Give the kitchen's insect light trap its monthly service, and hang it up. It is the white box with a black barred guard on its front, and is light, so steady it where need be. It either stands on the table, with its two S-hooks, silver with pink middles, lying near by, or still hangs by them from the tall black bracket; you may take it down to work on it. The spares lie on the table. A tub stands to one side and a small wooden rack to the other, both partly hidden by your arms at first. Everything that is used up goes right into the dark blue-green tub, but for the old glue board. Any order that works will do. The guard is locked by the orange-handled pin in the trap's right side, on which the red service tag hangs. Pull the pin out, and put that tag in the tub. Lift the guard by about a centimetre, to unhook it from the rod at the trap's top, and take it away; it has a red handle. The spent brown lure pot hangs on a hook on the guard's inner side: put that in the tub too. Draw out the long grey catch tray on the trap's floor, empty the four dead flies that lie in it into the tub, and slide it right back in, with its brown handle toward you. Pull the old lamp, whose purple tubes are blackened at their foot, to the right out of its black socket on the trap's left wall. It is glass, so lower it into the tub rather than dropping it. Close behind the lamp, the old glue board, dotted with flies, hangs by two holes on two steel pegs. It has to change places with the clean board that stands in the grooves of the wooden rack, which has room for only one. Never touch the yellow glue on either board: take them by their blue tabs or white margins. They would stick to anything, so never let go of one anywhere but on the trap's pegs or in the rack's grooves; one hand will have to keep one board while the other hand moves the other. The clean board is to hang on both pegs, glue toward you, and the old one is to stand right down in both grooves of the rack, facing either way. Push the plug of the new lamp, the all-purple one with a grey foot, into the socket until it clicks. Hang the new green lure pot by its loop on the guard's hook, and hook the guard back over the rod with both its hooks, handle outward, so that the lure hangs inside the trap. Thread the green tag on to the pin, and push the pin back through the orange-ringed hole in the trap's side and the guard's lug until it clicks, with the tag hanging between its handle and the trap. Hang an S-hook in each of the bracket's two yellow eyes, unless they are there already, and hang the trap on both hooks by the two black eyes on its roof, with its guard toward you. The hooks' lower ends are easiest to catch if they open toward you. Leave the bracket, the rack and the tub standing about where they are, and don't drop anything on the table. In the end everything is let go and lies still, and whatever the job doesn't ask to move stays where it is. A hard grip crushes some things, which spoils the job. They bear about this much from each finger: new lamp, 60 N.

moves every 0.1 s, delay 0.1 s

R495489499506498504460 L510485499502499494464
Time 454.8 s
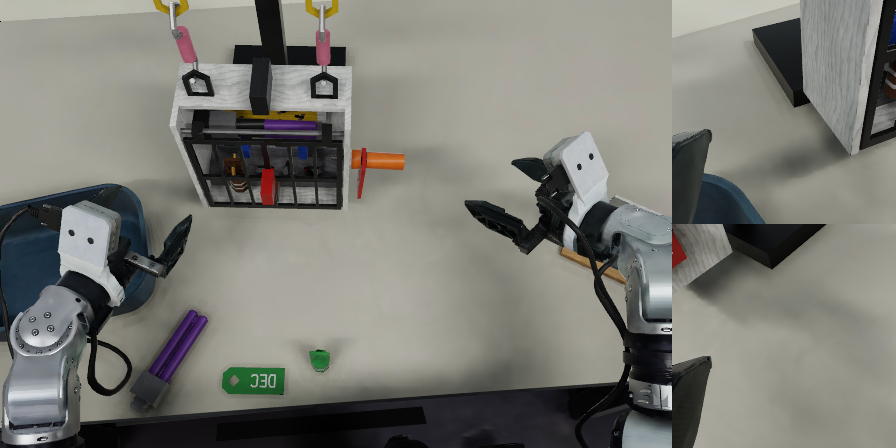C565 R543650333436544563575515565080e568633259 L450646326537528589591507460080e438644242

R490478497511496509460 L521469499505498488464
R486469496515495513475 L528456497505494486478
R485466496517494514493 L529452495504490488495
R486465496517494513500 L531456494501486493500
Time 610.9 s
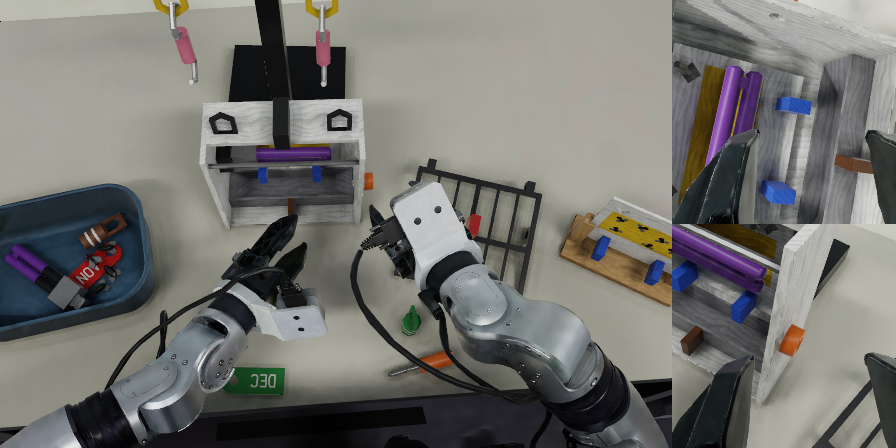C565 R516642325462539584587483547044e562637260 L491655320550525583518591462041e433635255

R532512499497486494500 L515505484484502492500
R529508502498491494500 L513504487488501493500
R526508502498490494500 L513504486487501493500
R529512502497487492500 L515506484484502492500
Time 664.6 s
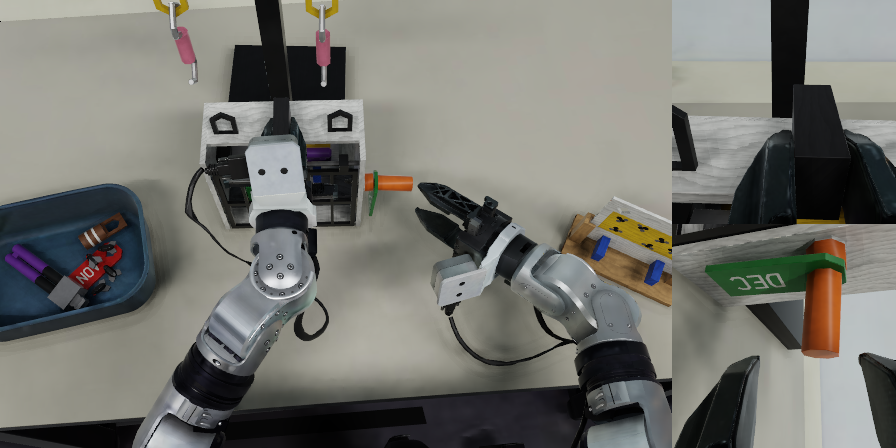C565 R524655331427518566500404527040e564637259 L485632342498509600600499502016e462645263

R524484490497499506500
R512485495494499510500 L498490497
R504483499490499514500 L496480494
R504478501488498518500 L490471487500502500490
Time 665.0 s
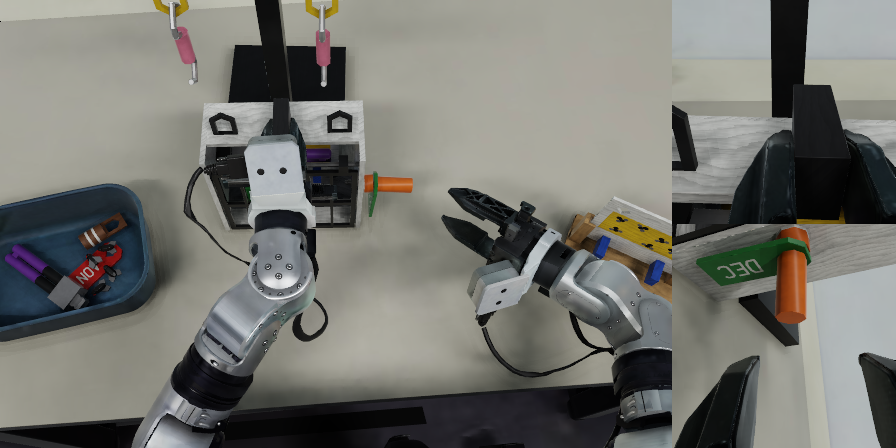C565 R530650327424515563508406533040e567634257 L485631341498511599600499502016e462645264

R504478501487498518500 L486462482502504500490
R504478501487498518500 L489450487505503499490
R504479500487498518500 L497446494505502498490
R504484501491499512500 L499460499504500498490
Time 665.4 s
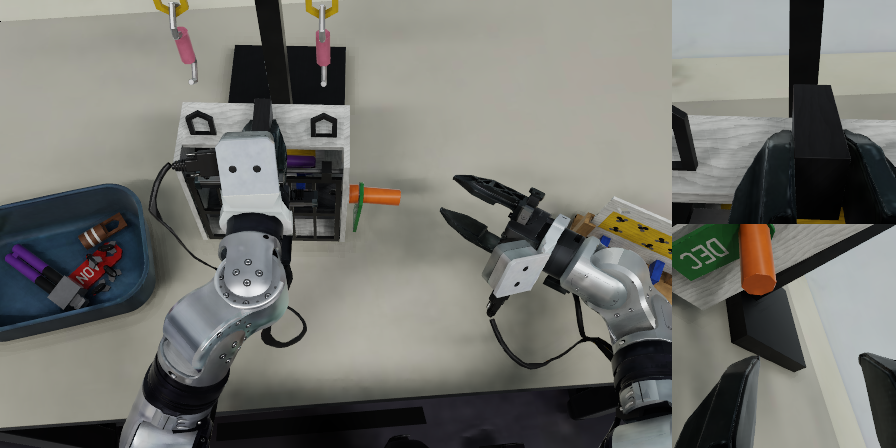C565 R530643327419508558526416548040e567633259 L481622336501514599600501499016e460643265

R504484501491499512500 L499478500503500498490
R503482501490499514500 L500491500
R503478502488498517500 L500489501504499499490
R503478501487498518500 L500488501504499499490
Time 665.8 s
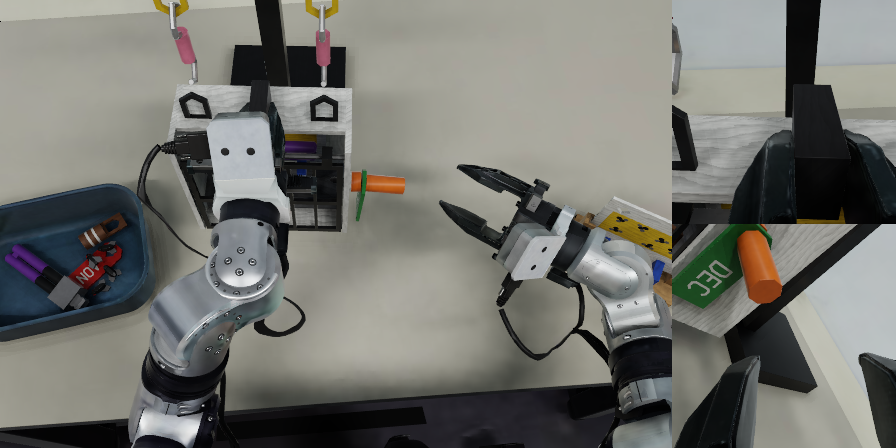C565 R529638327417501555538429559040e567633259 L481617336502514599600500498016e462640269

R503479501486498518500 L500489500504499499490
R503478501486498518500 L501491500503500499490
R503480501486497517500 L501493500
R503480501486497517500 L501495500
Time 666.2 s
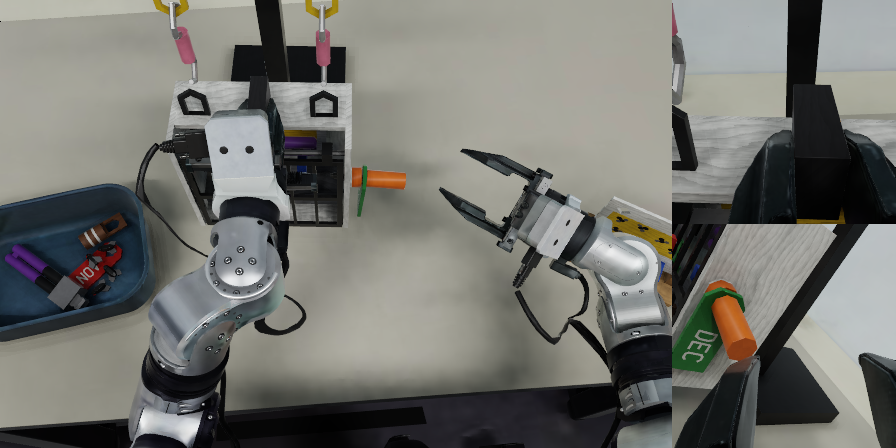C565 R528631328415491552549450571040e568632259 L481615336502512599600499498016e462640269

R503479501486498518500 L501497500
R504478501486498518500
R504486501491499511500
R505487501492499510500
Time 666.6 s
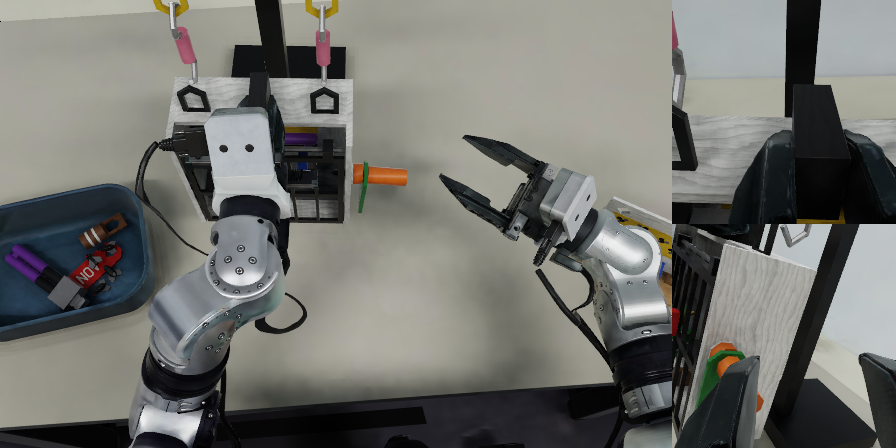C565 R528624328416482551554474580040e569632258 L481614336502511599600499498016e462639270

R504487501492499509500
R504486501492499510500
R505491501495500506500
R505492501495501505500
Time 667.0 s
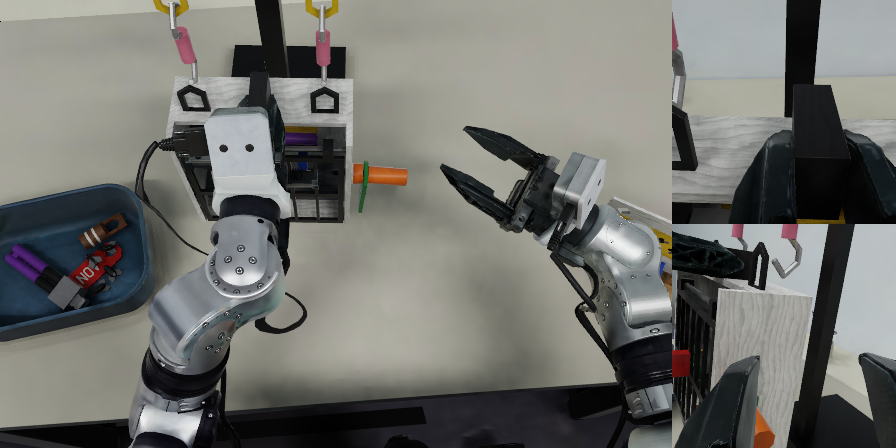C565 R527621328417477551554488583040e570631258 L481614336502511599600499498016e462639270

R505492501495501506500
R505490501494500507500
R505490502494500507500
R505492501495500506500
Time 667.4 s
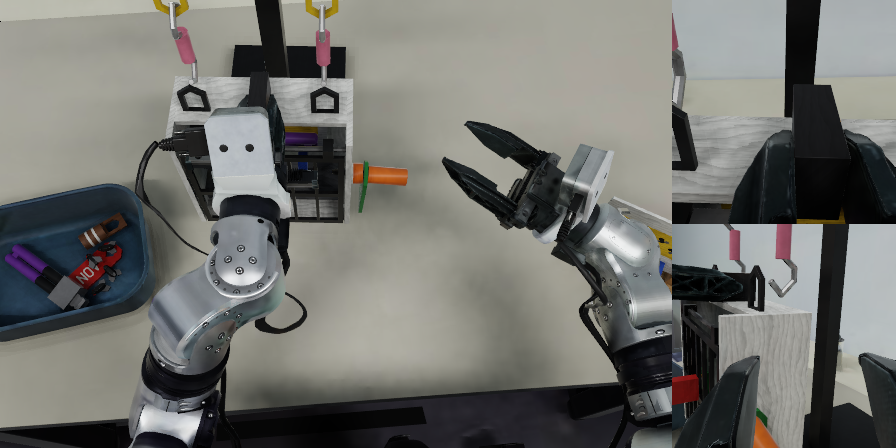C565 R527618328418474551554498584040e570631258 L481614336502511599600499498016e462639270

R505494501498501503500
R505496501
R505498501
R505498501
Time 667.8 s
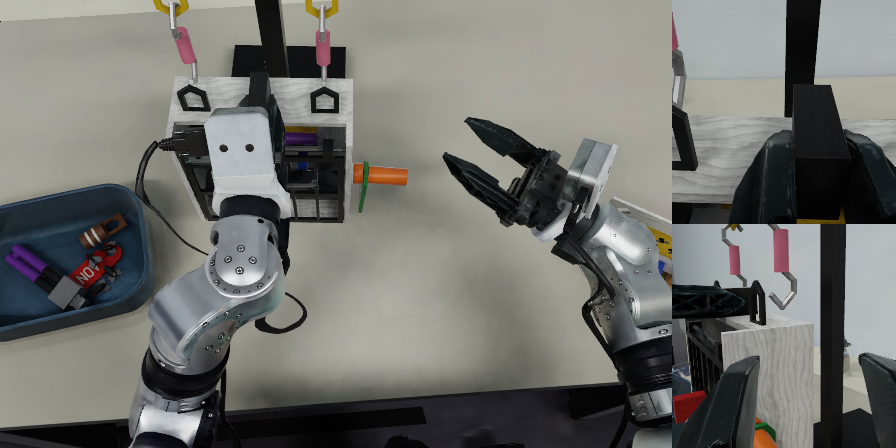C565 R527617328419472552553503585040e570630258 L481614336502511599600499498016e462639270

R505498501
R504499501
R503499501
R502500500
